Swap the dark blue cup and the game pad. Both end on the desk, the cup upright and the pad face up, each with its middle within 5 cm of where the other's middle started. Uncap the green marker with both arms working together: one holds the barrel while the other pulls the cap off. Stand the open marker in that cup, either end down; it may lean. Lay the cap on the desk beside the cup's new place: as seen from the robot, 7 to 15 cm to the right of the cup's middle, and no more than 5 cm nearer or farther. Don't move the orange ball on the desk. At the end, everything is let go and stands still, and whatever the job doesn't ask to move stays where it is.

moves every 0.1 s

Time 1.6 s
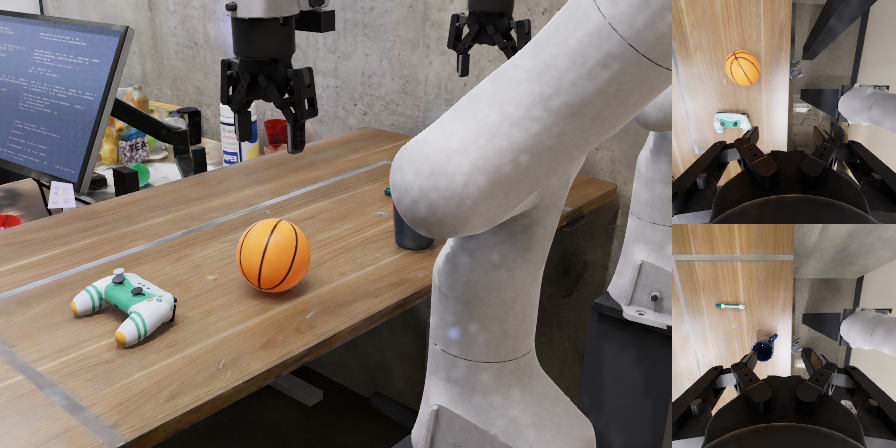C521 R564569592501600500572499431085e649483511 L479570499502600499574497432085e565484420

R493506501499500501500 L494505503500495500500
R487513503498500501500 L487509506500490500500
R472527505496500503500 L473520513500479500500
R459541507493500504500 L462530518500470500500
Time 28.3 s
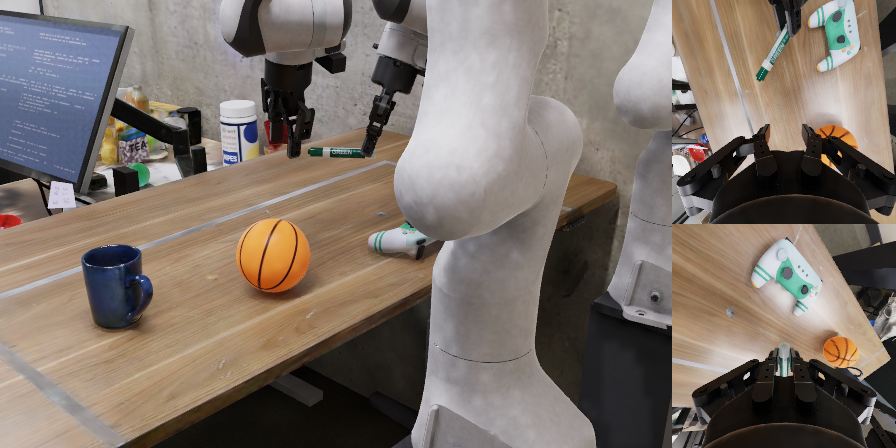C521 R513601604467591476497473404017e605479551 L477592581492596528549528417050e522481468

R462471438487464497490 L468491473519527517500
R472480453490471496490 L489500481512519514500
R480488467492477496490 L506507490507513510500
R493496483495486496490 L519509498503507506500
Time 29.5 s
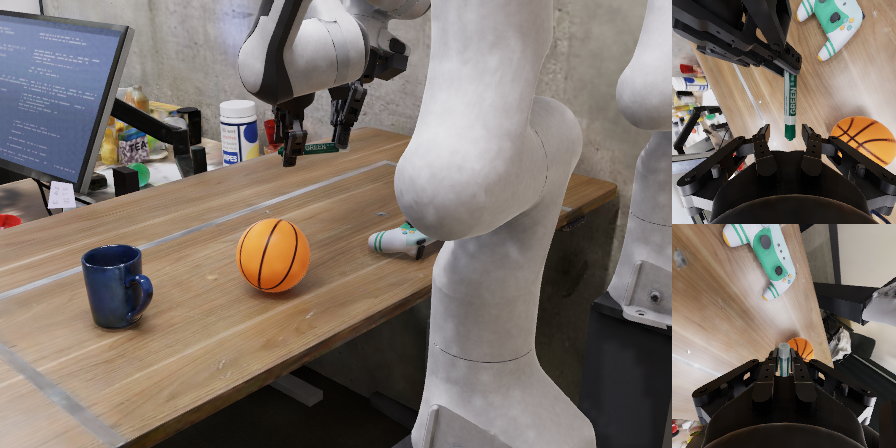C521 R502594588481588456528462412017e600482555 L479595582488589544526546415050e524480467

L502502495
L502502495
L502501496
L501500497
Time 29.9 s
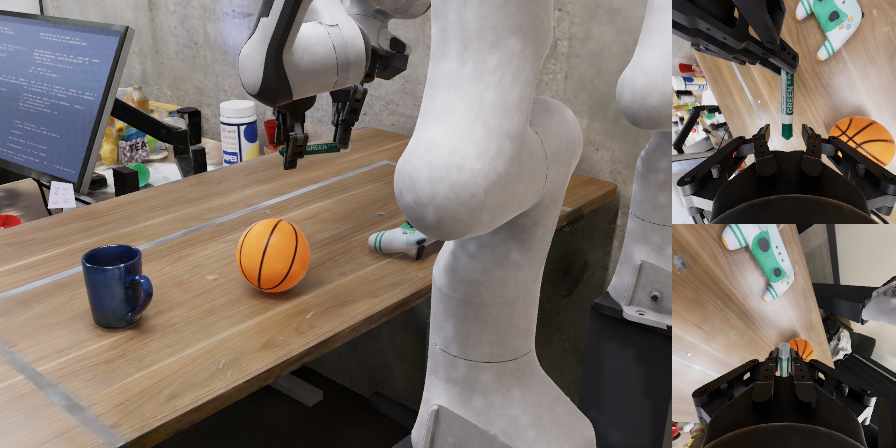C521 R503594588482588456527461412017e600482555 L480596581487589544526546415050e524480467

L500498498
L500498498
L500497499
L500498499
L500498499
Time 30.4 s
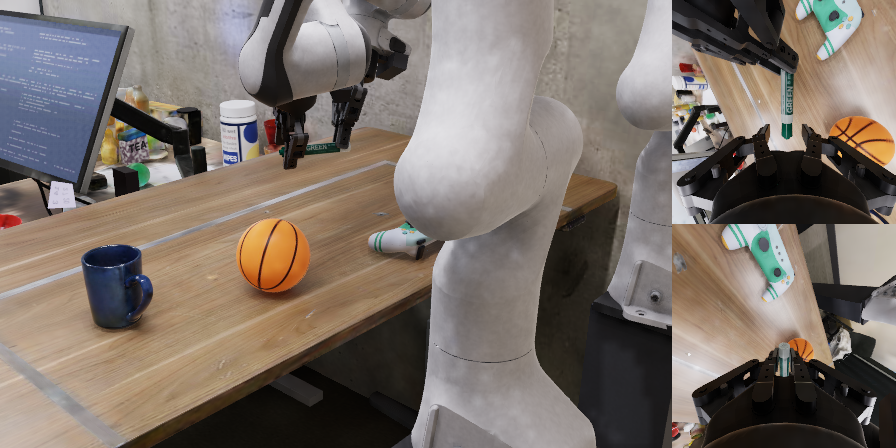C521 R503594588482588456527461412017e600482555 L480596581487589544526546415050e524480467

hold
hold
hold
hold
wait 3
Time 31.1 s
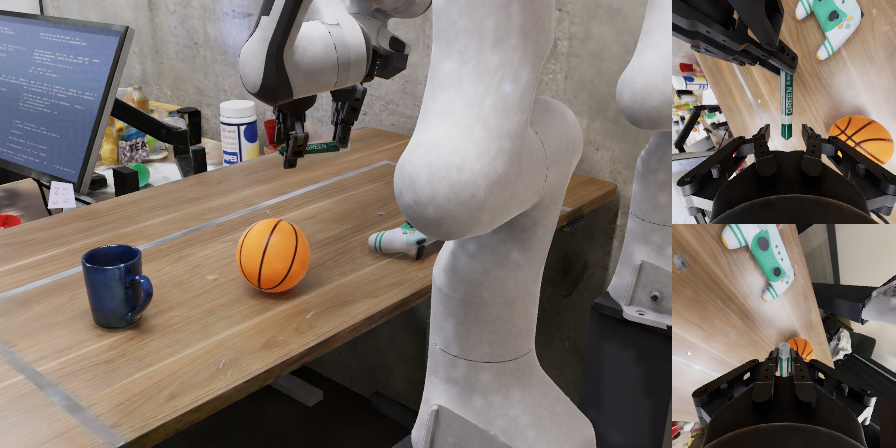C521 R502594588481588456527461412017e600481554 L480596581487589544526546415050e525480467

L499501499500500500480
L498502498500500500480
L498501498500500500460
L498501498500500500462
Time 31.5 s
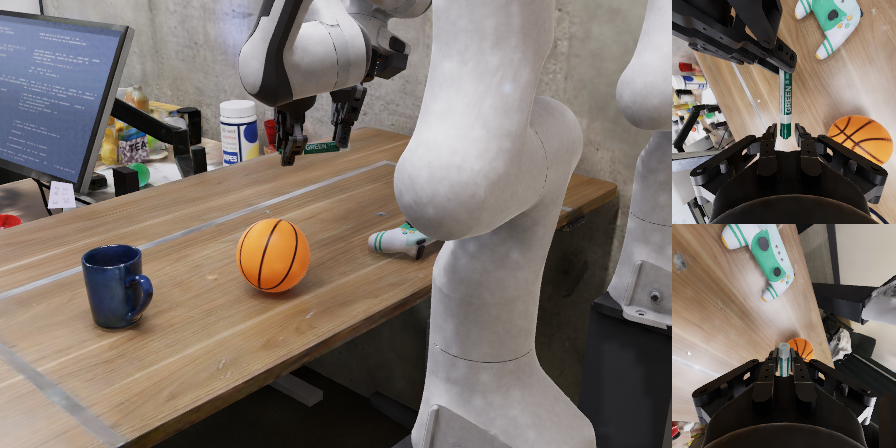C521 R502594588481588456527461412017e600481554 L479596580487589544526546415029e525480467

L498500499500500500471
L499500500500500500480
L499500500500501500484
L499500500500501500484
L493500498500501500484
L487500496
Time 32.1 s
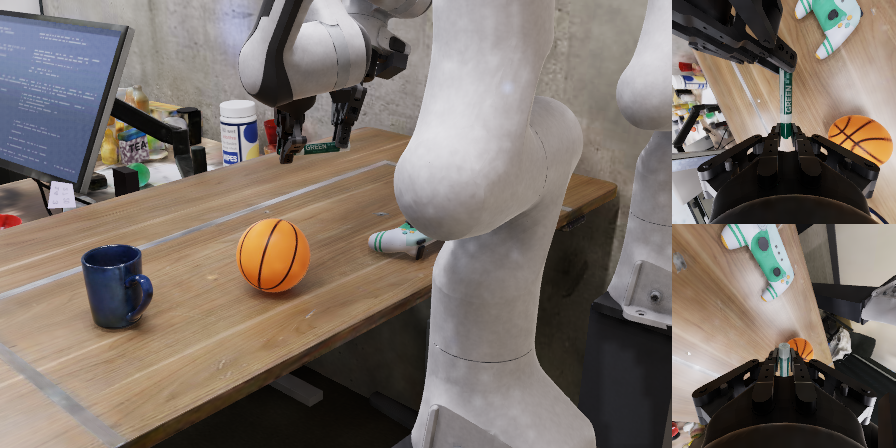C521 R502594588482588456527461412017e600481554 L479596580487589544526546415016e525480467

L480500494
L475500492
R501501501 L466500490
R503501502 L458500487
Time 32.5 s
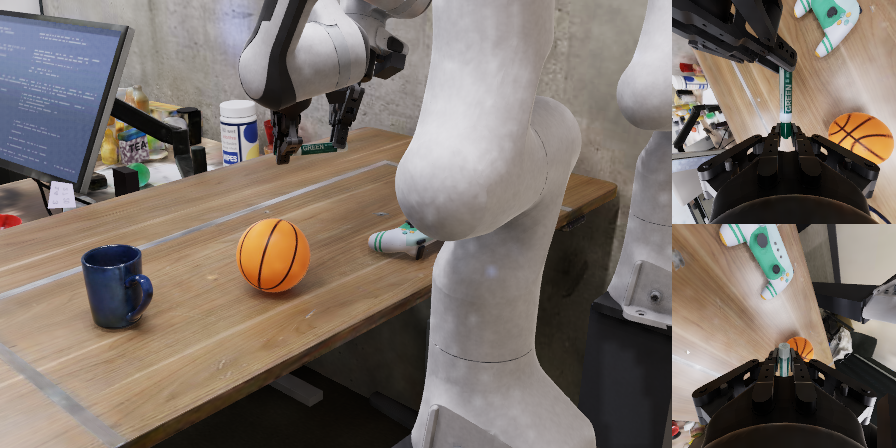C521 R501594587481588456526462412017e600481554 L477596579487589544526546415016e524480466

R505501504 L447501478497500500490
R504501505 L444502473494500498490
R504500504502492500490 L447505464487501495490
R502499502503484500490 L450506457481502493490
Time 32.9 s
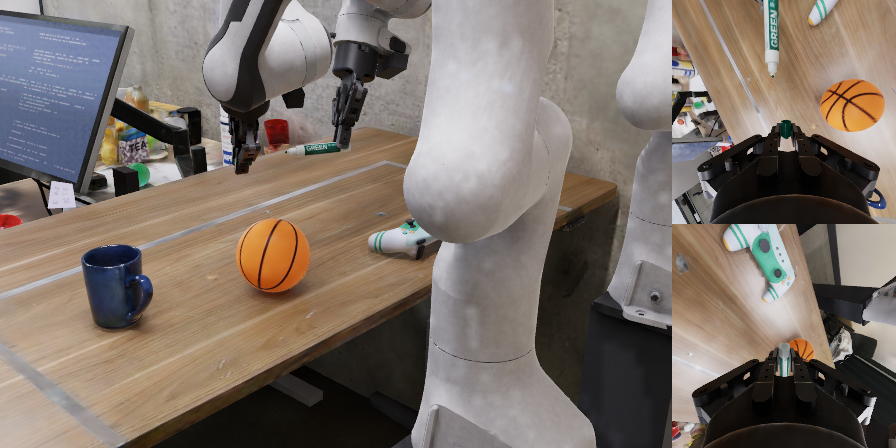C521 R503594588483589457528462412017e600481554 L460597567487592536529539412016e521480464

R501496499506470500490 L450513451477503492490
R497493499507460499490 L449519447476503491490
R492492499508453500490 L452532452477502491490
R488493498508450500490 L456545458478501491490
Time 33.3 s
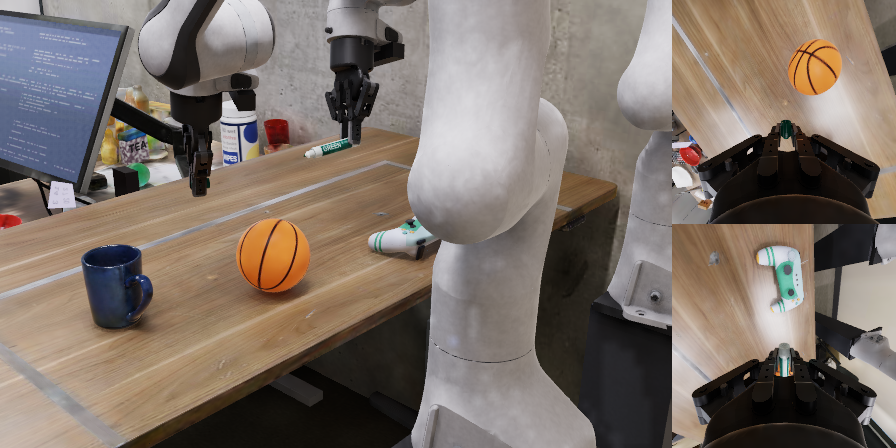C521 R507592588500593462559470425017e599482554 L446602549494599513529514405016e516482464

R486496499508449500490 L467557474483501493490
R487497499508448500490 L476564487488500494490
R487497500508448501490 L486568499493500495490
R488496500507447502490 L491569505496500497490
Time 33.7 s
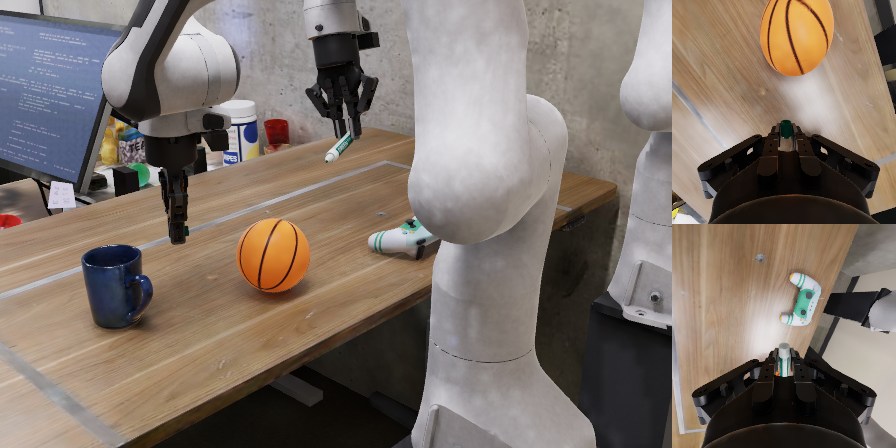C521 R506591589515596475586475456017e596483555 L440616541499600501529501404016e505487468

R489495500507447503490 L493561510
R490494499506447504490 L493554512
R491493499506447506490 L493544513
R491492499506447508490 L492536512
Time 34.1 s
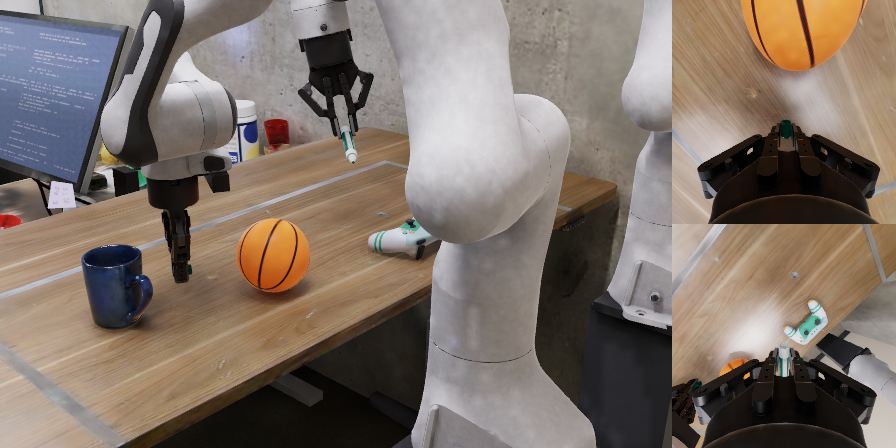C521 R505589589521598494597480511017e596482552 L440634541501600499529499404016e496494474

R493493499506447510490 L492527511
R496493497505447511490 L492522510
R498493496504447512490 L492515510
R499493496503447512490 L493511510
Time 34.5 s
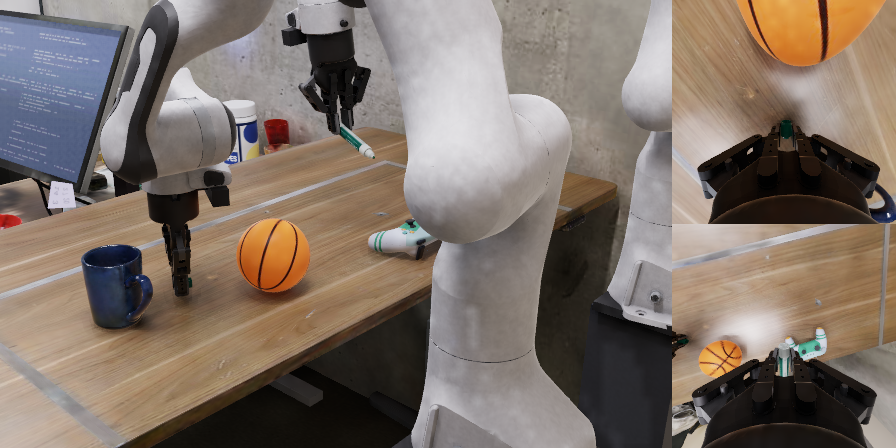C521 R503587590511599506580488559017e600480547 L440638541501600499529499404016e494497476

R500493496502447512490 L493508510501500501518
R500493496501447512490 L494507509501500501518
R499493496499448513490 L494507509501500501518
R499492496497448513490 L494507509501500501510
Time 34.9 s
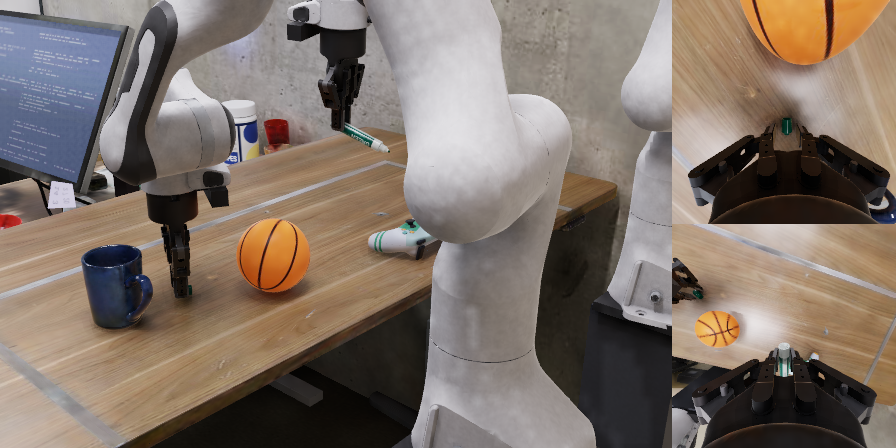C521 R503585589497600507539494592017e606478541 L439639542501600500529499404033e493497476

R499492497497449512490 L495496508
R498492498497450512490 L497485505
R496493497497458511490 L498462503
R495495496498465509490 L501442500
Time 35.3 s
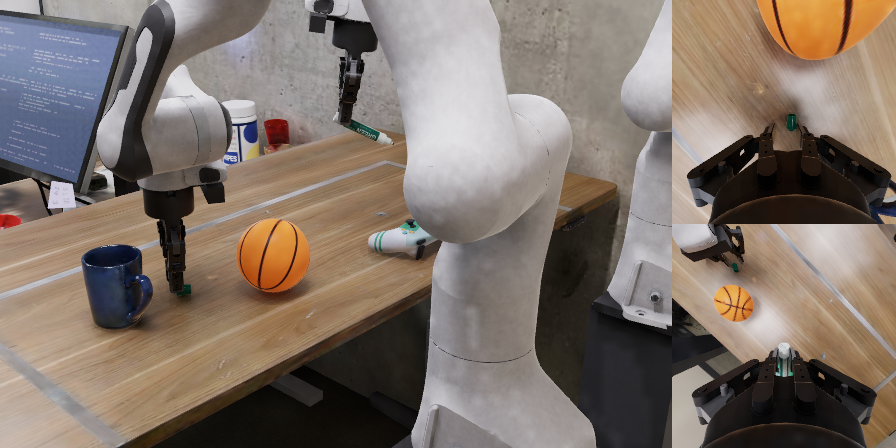C521 R504583590487599500497500600017e610477539 L437637544499600501529501404034e493498476

R485497488498476509490 L504424497
R476498480498485509490 L507413494
R459498466496488512490 L509415478499501498540
R446499456494489514490 L511422463499502497540
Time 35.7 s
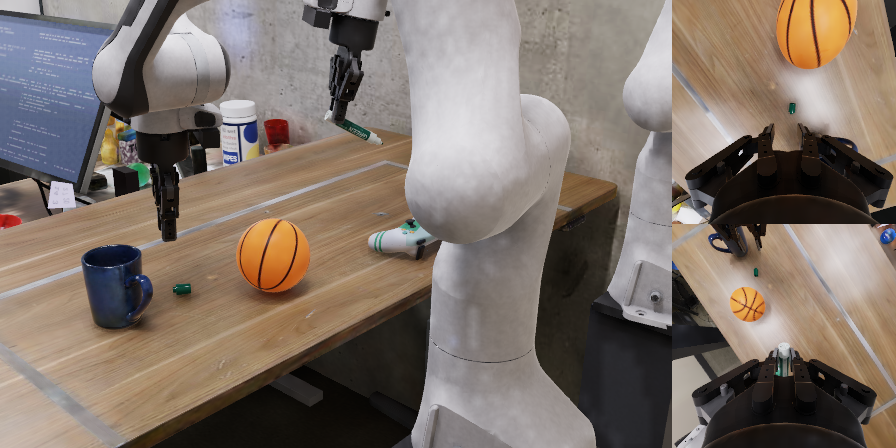C521 R499582585479598493477501597017e610477538 L435613545497600501531501405041e503488469

R435501448492488516490 L513444440499502497540
R427502445491488517490 L516463422499502497539
R421503445491487517490 L519478409499502496531
R418503446491487517490 L522485404499502496522
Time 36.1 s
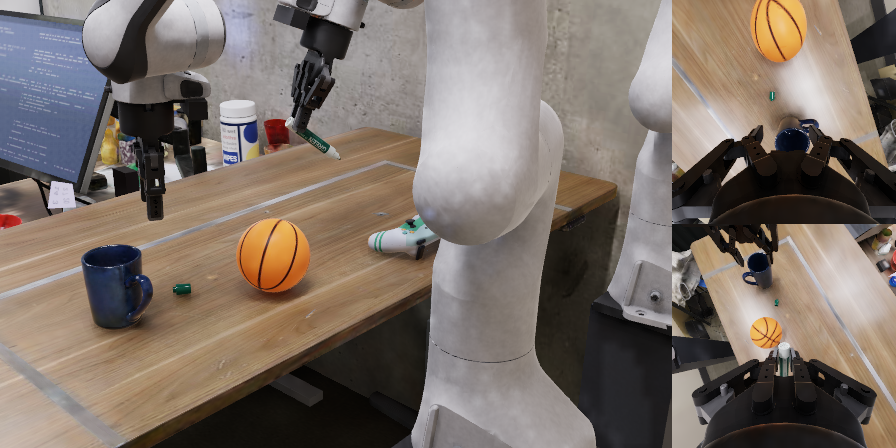C521 R483581569466593483465504593017e605478540 L434602527498600500531501405076e514481460

R417504446490488518490 L522485404499502497513
R416505446490488518490 L523484407500503498505
R417507446490488518490 L523483413501503498500
R416508446490488518490 L524483417501503498500
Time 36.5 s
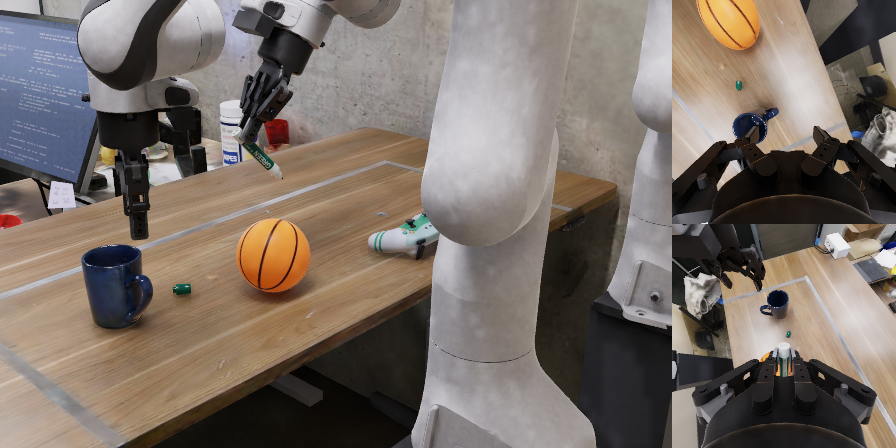C521 R463581553455584471452505588017e594482545 L434598501498600499531499405085e525477452

R415509445489488518490 L523486433501502498500
R415510445489489518490 L522489447501502498500
R414511445489489518490 L521493469501503498500
R414512445489489519490 L520496484501503497500
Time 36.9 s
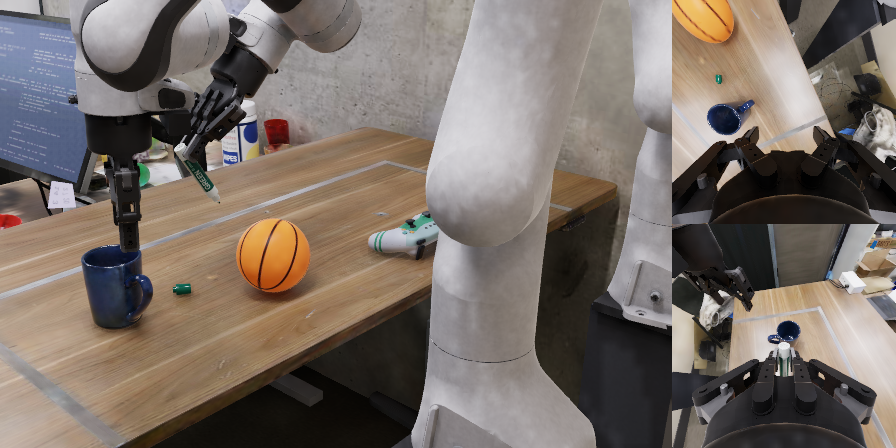C521 R446583539448575459442504581017e582489551 L435596486497600499531500405085e533476447

R416511447489490518490 L518498493501503497500
R418511450488491518490 L516499495501503497500
R429509461490494515490 L516499496501503497500
R440507470491496513490 L515499496501502497500
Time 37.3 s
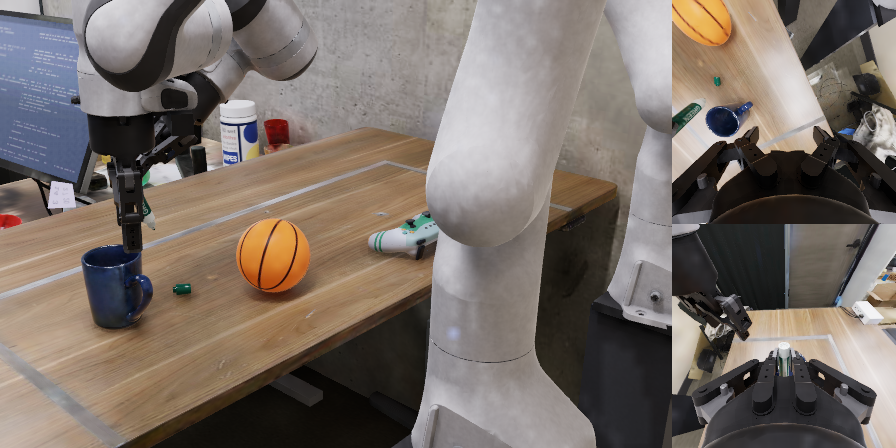C521 R427586522444563446431502573017e567502557 L437596485498600499530499405085e534476447

R456505483493499509490 L513498496501502497500
R468501491495501507490 L509498497
R477499496497502505490 L505498498
R482497496498502504490 L502499499
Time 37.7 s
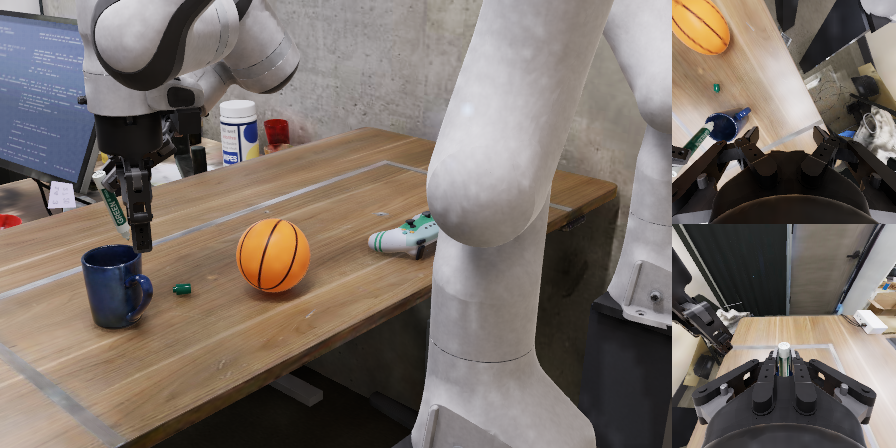C521 R421588520443559443430501571017e562509558 L440595484500600500529500404085e537476446

R485497496498502504490
R487498495498502503490
R489501495498501503490 L498501500
R492502497 L498501500
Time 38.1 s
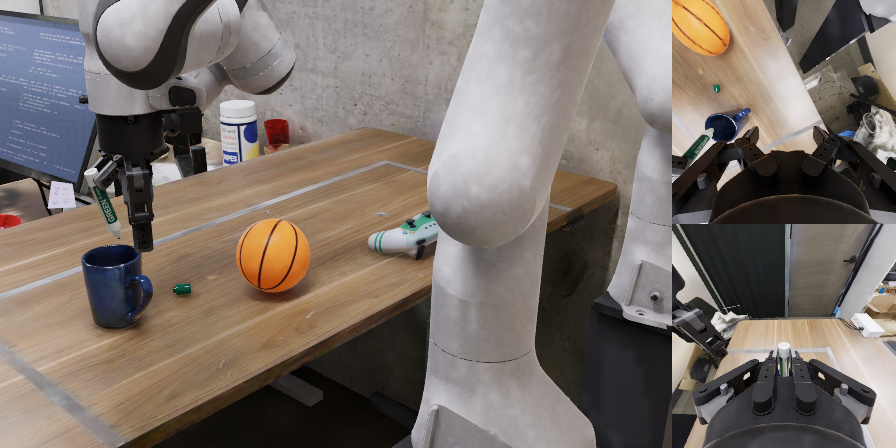C521 R418587519441557443431500572017e561510558 L440595484500600500529500404085e537476446

R495502499 L498501501
R498500501 L498501501
L498501501
R501497500 L498501501
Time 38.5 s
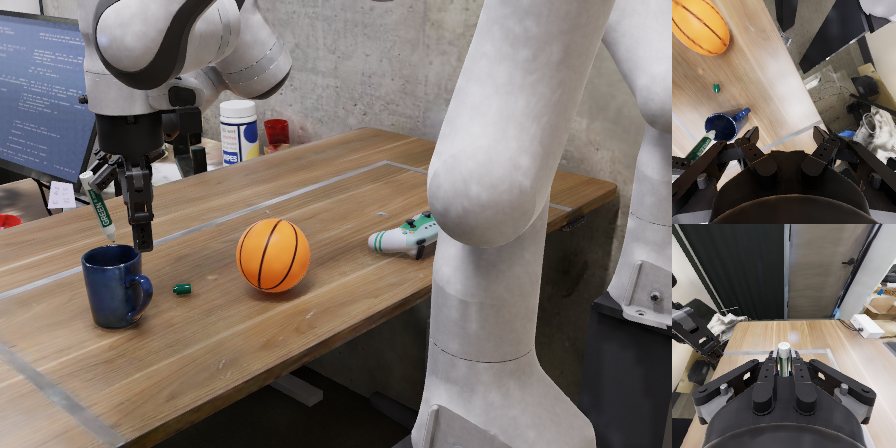C521 R417588519440556443431500572017e560512559 L440595484500600500529500404085e537476446

R502498500 L498501501
R503499500 L498501501
R503500500 L498501501
R503500500 L498500501
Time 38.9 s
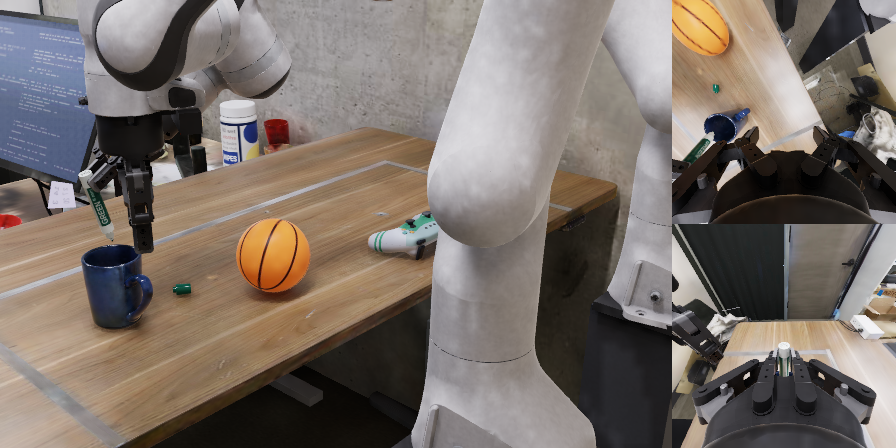C521 R416587519440555443431500572017e560512558 L440595484501600500529499404085e537476446

R503500500 L498500501
R503500500 L498499501
R503500500
R503500501
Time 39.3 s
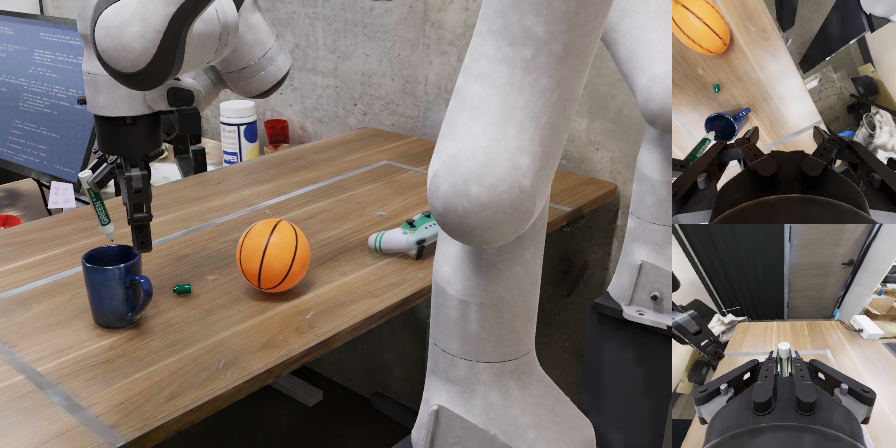C521 R416587519440555443431500572017e560512558 L440595484501600500529500404085e537476446

R503500501
R503500501
R503500500
R503500501
R503500501
R502499501
hold
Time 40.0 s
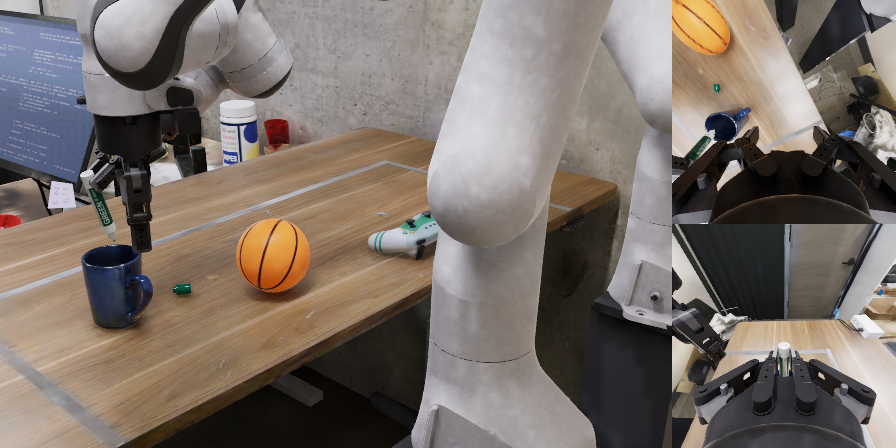C521 R417587519440556443431500572017e560511559 L440595484501600500529500404085e537476446

hold
hold
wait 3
R498509500
R496517500
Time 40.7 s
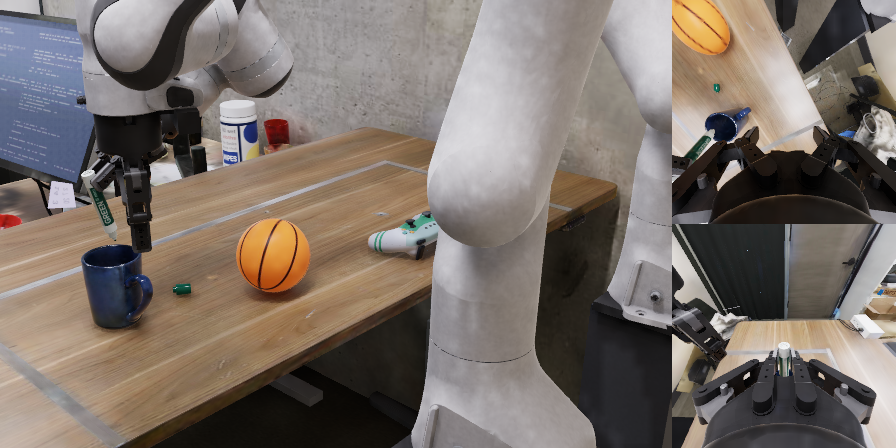C521 R418588519440556443431500572017e560511559 L440595484501600500529500404085e537476446

R496529501
R495540502
R495547503
R494550503
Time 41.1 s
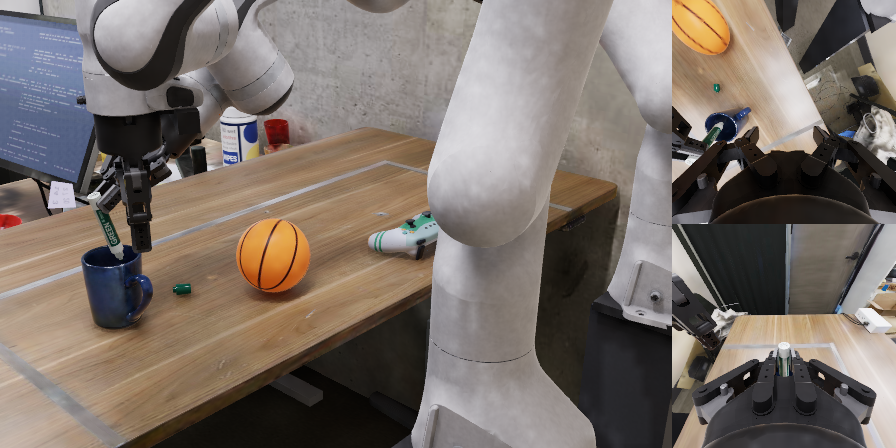C521 R419597519441557443430500572017e559515560 L440595484501600500529500404085e537476446

R493548502
R492546502
R491536501498502502490
R489528501498502502490
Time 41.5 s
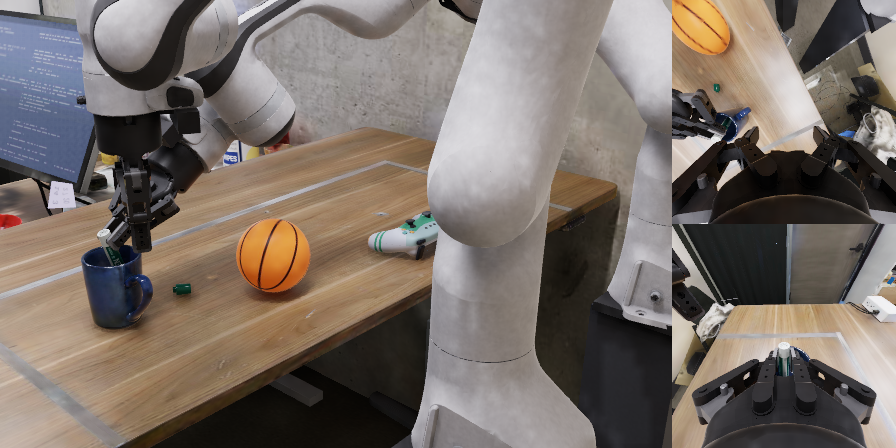C521 R420610520442558443430501571017e556521563 L440595484501600500529500404085e537476446

R487521501498502503490
R486517501498502503490e491528509
R486512501499502503490e493524508
R487509502
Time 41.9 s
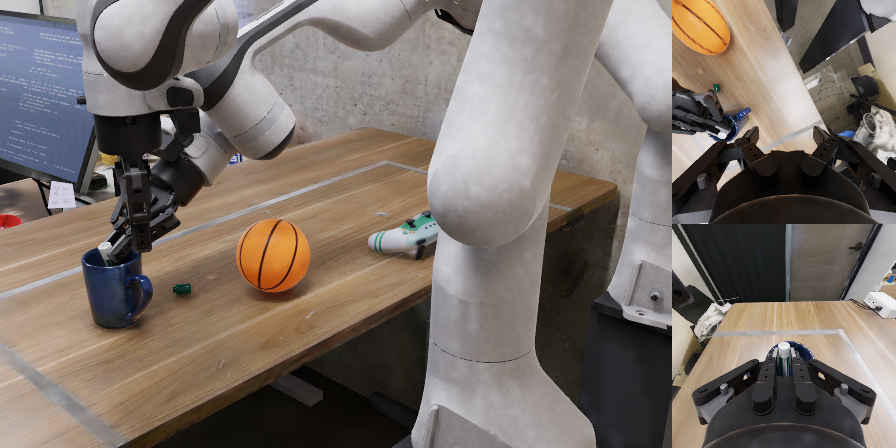C521 R420614519442557443431501572017e555525564 L440595484501600500529499404085e537476446

R487506502499501502515
R488504502499501502515
R488504502499501502515
R489505501499501502506
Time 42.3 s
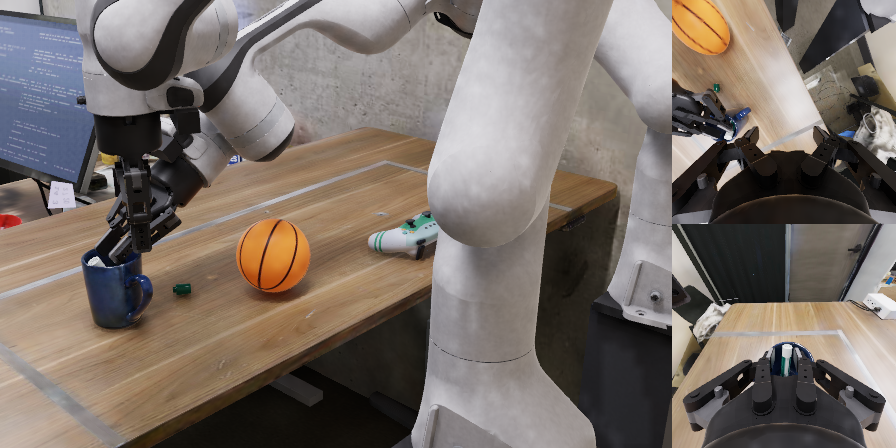C521 R419614520441557443431500572032e555526565 L440595484501600500529499404085e537476446

R492498503
R497491505
R502480507
R507471508
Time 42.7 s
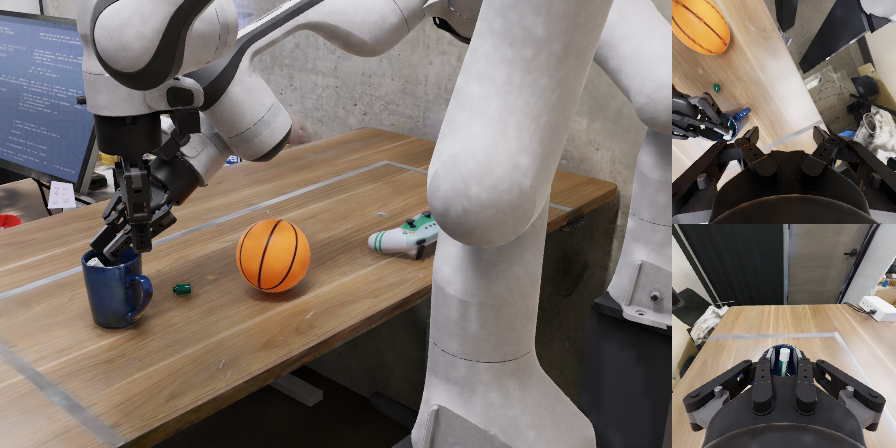C521 R417613521439555443431500573032e554528566 L440595484501600500529499404085e537476446

R513464511501500499540e518472510
R520460512501499498540e523465510
R529457515501499497540
R535456517501499496540
